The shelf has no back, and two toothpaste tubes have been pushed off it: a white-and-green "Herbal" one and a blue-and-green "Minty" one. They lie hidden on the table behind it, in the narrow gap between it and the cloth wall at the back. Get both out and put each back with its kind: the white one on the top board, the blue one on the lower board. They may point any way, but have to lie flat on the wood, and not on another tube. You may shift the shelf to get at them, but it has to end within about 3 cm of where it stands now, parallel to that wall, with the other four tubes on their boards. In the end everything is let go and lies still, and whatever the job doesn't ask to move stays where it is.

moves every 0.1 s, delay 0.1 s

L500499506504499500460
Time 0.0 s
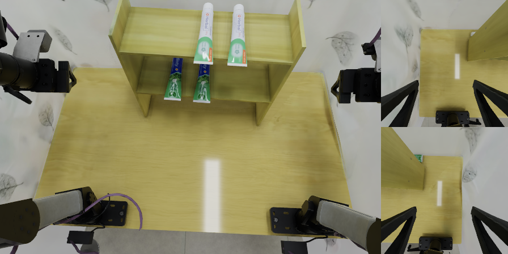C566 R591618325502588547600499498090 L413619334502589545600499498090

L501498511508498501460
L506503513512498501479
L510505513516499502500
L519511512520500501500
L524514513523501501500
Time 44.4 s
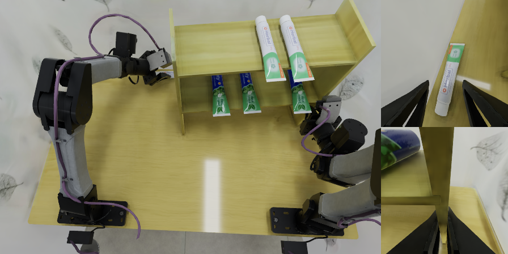C566 R589668343492527596600500508008 L475684391568563538528526408055

R507501504499504502492 L507524510501501500500
R508500504500504502492 L503518505500501500500
R508500504500504502492 L502512502499501500500
R507500504500504501492 L502505500
R507501504499504502492 L502503500
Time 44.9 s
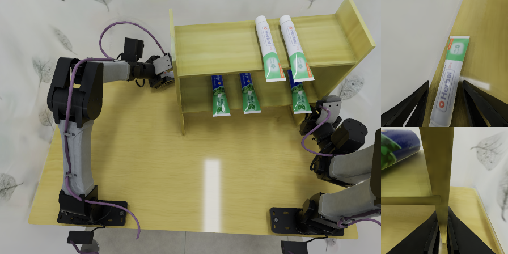C566 R589668343492527596600500508008 L476691393567564537528524407055

R507501504499504502492 L502503499
R508501504500504502492 L501503499
R507500504500504502492 L501503498
R507500504500504502492 L501503498
R507501504499504502492 L501503498
R507501504499504502492 L501503498
R507500504500504502492 L501503498
R507500504500504502492 L501503498
R507501504499504502492 L501503498
R507500504500504502492 L501503498
R507501504500504502492 L501503498
R508500504500504502492 L501503498
R507500504500504501492 L501503498
R507501504499504502492 L501503498
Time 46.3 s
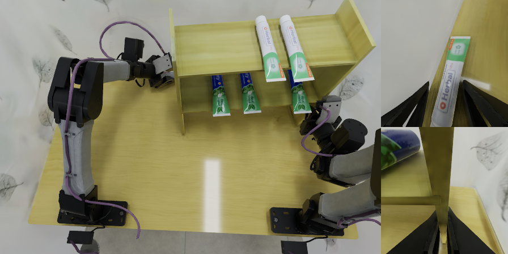C566 R589668343492527596600500508008 L476691393568563537528524407055

R508500504500504502492 L501503498
R507500504500504502492 L500502498
R507500504500504501492 L500503498
R507501504499504502492 L500503498
R507500504500504502492 L500502498
R508501504500504502492 L500502498
R508500504500504502492 L500503498
R507500504500504502492 L500503498
R507501504499504502492 L500502498
R507501504499504502492 L500503498499500500470
R508500504500504502492 L500503498499500500470
R507500504500504502492 L499501499500500501485
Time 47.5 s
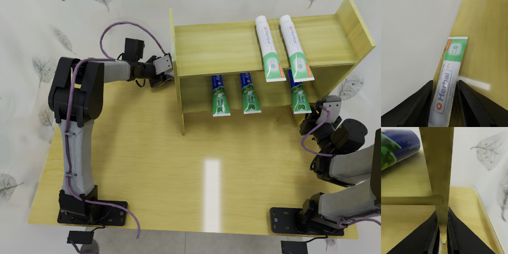C566 R589668343492527596600500508008 L477692393568563537527524407033

R507501504499504502492 L499500499500500500493
R507500504500504501492 L499500499500499500493
R508500504500504502492 L499500499499499500493
R508500504500504502492
R507501504500504502492
R507500504500504502492
R507500504500504501492
R507501504500504501492
R508500504500504502492
R508500504500504502492
R507501504499504502492
R507500504500504501492
R507500504500504501492
R508500504500504502492
R508500504500504502492
R507500504500504501492
R507500504500504502492
R507501504499504502492
R507500504500504502492
R508500504500504502492
R507500504500504502492
R507500504500504502492
R507500504500504502492
R508500504500504501492
R507501504499504502492
R507500504500504501492
R507500504500504501492
R507500504500504502492 L498497496497500501490
R507501504499503501492 L497495492495499502490
R507500504500503501492 L492480488494497502490
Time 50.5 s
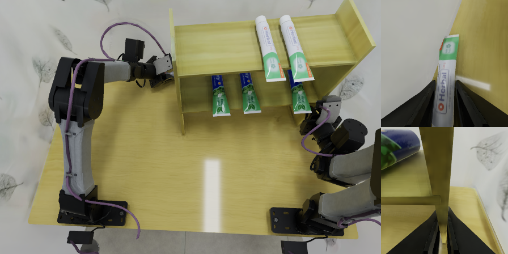C566 R589668343492527596600500508008 L477692393568563536528524407033

R507500504500504501492 L488465486493496503490
R505500504500504502492 L480443481495492503490
R502501504500504502492 L473422483499490502490
R495500504500503501492 L467409480503487501490
R487500504500503501492 L461406481504484500490
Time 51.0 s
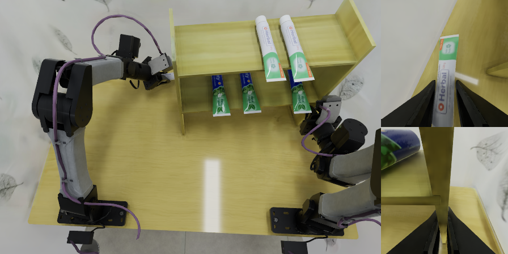C566 R589668343492527596600500508008 L471677382562571534535514407033

R479500504500504502492 L455413478503481500490
R472500503500503502492 L455420476501479500490
R466501501 L455423477500477500490
R463501500 L455422478500475499490
R457501499 L455419483501472498490
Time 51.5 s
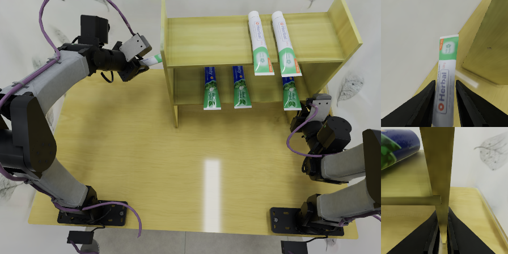C566 R581668345499527596600500501008 L455648372550571549558514420033

R453501499500497501492 L456414487503469497490
R449501498500495501492 L457406495507465496490
R445500499500493501492 L458400498509463496490
R442500500500492501492 L460398499512460496490
R438500502500491500492 L462398498513458497490
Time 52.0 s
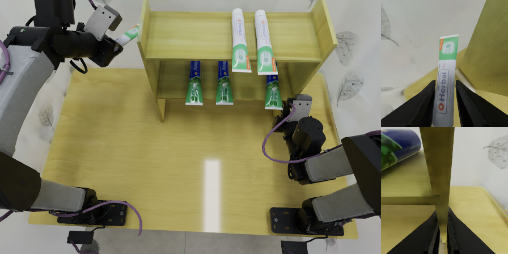C566 R568668345504527596600500496008 L441619369528569567586513451033

R439500502500490500492 L477402493514460500490
R441500501500489500492 L492404488516463502490
R453500500500488500492 L512420485516469503490
R463500500499488500492 L522440485514472504490
R470500500499488500492 L530464484511476505490
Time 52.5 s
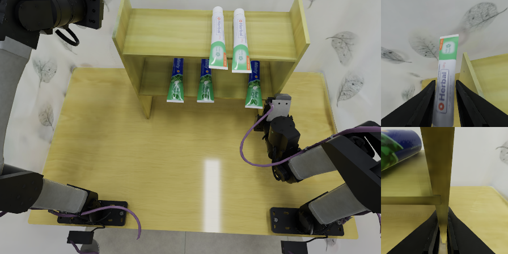C566 R557668346505527596600500494008 L447587365501557582597519487033

R472500499500488500492 L536475485511479505490
R472500499500488500492 L535485486510483504490
R472500499500487500492 L533489488510486503490
R473500499500487500492 L524493493508489501490
R473500499500487500492 L518494497507492499490
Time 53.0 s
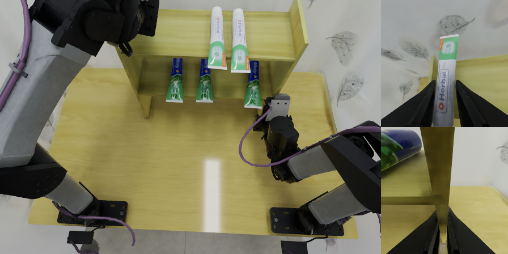C566 R557668346505527596600500494008 L470589359489554583596527496033

R473500499500487500492 L509491501506495498490
R473500499500487500492 L504488503506497498490
R472500499500487500492 L498483504506498498490
R473500499500488500492 L495481504507498498490
R473500499500488500492 L495481503507498499490
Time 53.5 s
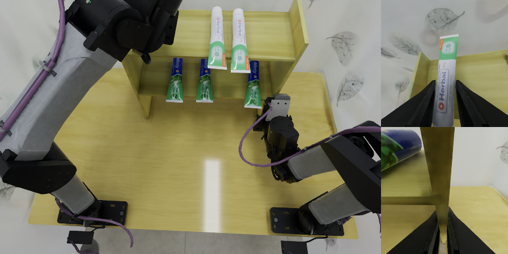C566 R557668346505527596600500494008 L474592359488555582596527496033

R474500499500488500492 L495481503507498499490
R474500499500488500492 L495481503507498498490
R474500500500488500492 L495481503507498498490
R474500499500488500492 L495481503507498499490
R474500499500488500492 L495481503507498499490
R475500499499488500492 L495481503507498498490
R475500499499488500492 L495481503507498498490
R475500499500488500492 L495481503507498499490
R475500499499488500492 L495481503507498499490
R475500499499488500492 L495481503507498499490
R475500499499488500492 L495481503507498498490
R475500499500488500492 L495481503507498499490
R475500499500488500492 L495482503506498498490
R475500499499488500492 L495482503506498499490
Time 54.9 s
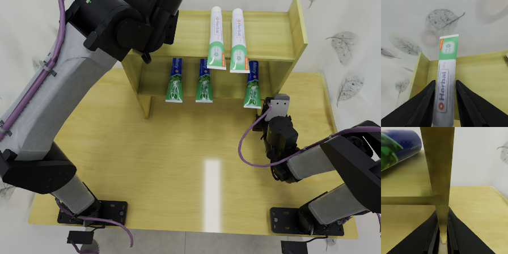C566 R557668346506527596600500494008 L474592359488555583596526497033

R475500499499488500492 L495482502506498498490
R475500499499488500492 L495482502506498499490
R475500499500488500492 L495482502506498499490
R475500499500488500492 L495483502506498499490
R475500499500488500492 L496483502506498498490
R475500499499488500492 L496483502506499498490
R475500499500488500492 L496483502505499498490
R475500499499488500492 L496483502506499498504
R475500499499488500492 L499484505507498494500
R475500499500488500492 L502485509508497489490
